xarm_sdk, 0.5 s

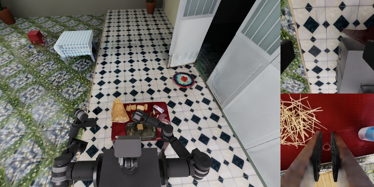R 517 -71 43, 30 -3 -95, -10 -100 0, 9. L 372 412 127, -3 -1 -100, 4 -100 1, 86. Camera -92 -48 1234, 62 -2 -79, -3 -100 0
right.set_servo_cartesian([516.8, -71.1, 42.5, -180.0, -17.7, -5.6])
right.set_gripper_position(91)
left.set_servo_cartesian([372.1, 411.9, 127.1, 179.6, 1.7, 2.0])
left.set_gripper_position(850)

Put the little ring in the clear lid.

right.set_servo_cartesian([487.5, -93.8, 68.9, -179.9, -17.6, -5.3])
right.set_gripper_position(46)
left.set_servo_cartesian([372.3, 411.8, 127.1, 179.7, 1.7, 2.0])
